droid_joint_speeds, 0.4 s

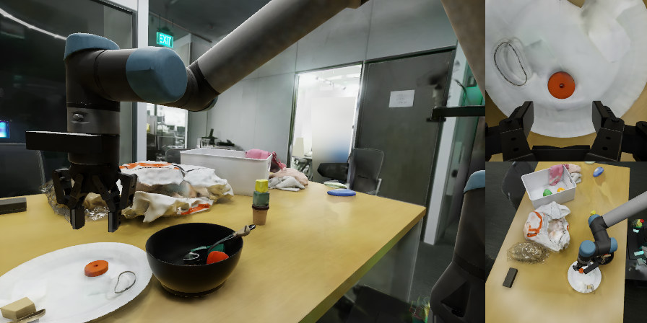R joints -161 -63 96 -123 -90 -108, 549 326 94, 0 0 -100, 80 60 0, 54. Camera 103 481 271, 62 -77 -13, -77 -63 7

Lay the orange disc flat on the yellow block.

[0.00, 0.00, 0.00, 0.00, 0.00, 0.00, 0.36]
